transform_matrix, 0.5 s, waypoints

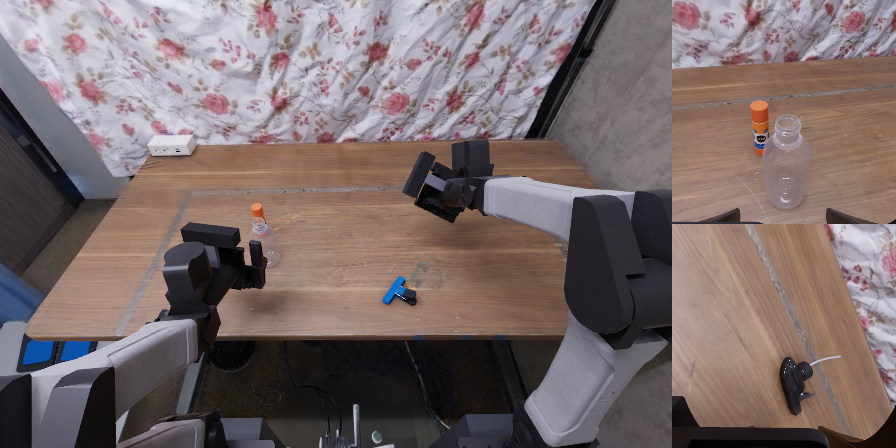R 501 -229 116, 75 12 -65, 63 -44 65, 55. L 344 235 96, 94 -18 -30, -19 -98 1, 74. Camera -66 37 637, 69 1 -73, -1 -100 -2
right matrix: 0.202 0.626 0.753 0.501 0.891 -0.437 0.124 -0.229 0.407 0.646 -0.646 0.116; gripper: 0.055
left matrix: 0.294 -0.189 0.937 0.344 -0.048 -0.982 -0.183 0.235 0.955 0.009 -0.298 0.096; gripper: 0.074

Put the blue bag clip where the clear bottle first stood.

right matrix: 0.282 0.730 0.623 0.426 0.801 -0.536 0.267 -0.183 0.529 0.423 -0.736 0.116; gripper: 0.054
left matrix: 0.266 -0.210 0.941 0.345 -0.064 -0.978 -0.200 0.232 0.962 -0.007 -0.273 0.102
